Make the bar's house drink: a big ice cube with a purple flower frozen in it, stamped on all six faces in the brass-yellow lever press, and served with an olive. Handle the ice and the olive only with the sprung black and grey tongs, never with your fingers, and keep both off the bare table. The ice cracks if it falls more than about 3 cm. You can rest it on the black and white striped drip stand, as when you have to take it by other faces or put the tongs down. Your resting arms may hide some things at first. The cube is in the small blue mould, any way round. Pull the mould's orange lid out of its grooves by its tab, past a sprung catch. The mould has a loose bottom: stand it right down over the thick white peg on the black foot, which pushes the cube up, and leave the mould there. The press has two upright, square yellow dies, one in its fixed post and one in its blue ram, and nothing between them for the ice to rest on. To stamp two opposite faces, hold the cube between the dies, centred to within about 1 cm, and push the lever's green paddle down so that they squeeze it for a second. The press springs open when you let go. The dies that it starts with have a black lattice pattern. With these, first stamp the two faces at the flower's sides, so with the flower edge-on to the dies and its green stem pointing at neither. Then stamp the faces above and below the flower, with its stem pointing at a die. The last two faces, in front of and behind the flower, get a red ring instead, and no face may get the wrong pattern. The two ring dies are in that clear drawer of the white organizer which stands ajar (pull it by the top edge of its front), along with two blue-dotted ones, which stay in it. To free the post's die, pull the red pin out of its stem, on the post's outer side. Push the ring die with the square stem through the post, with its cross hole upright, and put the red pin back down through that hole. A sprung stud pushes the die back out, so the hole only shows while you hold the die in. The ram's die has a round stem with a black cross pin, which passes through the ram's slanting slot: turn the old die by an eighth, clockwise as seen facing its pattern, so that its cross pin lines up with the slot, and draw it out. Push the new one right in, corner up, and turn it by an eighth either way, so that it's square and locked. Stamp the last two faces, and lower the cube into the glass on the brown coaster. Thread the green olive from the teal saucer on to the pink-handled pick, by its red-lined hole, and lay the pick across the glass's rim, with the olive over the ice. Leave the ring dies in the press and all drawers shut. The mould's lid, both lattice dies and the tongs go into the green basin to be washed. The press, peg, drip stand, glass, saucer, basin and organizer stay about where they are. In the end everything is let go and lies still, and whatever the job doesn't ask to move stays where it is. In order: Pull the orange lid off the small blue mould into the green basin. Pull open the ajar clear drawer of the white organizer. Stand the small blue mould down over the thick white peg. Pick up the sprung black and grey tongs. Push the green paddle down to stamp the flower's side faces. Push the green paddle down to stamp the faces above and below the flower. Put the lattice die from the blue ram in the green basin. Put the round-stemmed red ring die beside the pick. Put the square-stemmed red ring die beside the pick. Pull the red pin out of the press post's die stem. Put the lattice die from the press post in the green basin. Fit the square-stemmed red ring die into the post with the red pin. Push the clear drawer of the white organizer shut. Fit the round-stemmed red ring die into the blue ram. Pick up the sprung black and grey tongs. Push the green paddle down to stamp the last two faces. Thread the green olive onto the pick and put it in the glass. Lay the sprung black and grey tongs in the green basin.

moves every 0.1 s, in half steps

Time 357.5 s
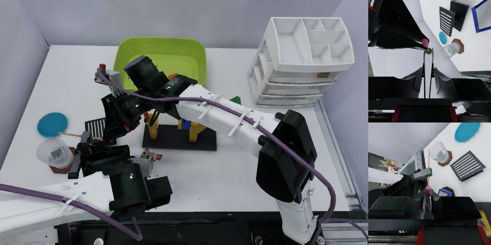C561 R450629312413545479516566574012 L442625300453539579492587452033

R495502504
R497500503
R497500503
R500500504
R499500503
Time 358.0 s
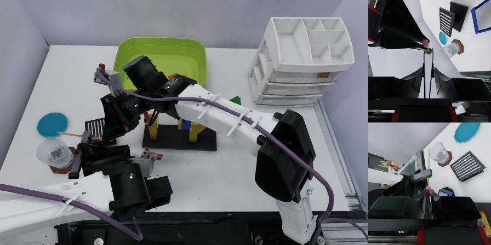C561 R450629312413545479516566574012 L442625300453540579493587452033

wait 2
L498500501500502500514
L498500501500502500512
L498500501500500500512
R504504498 L496496500
R506508498 L496494500
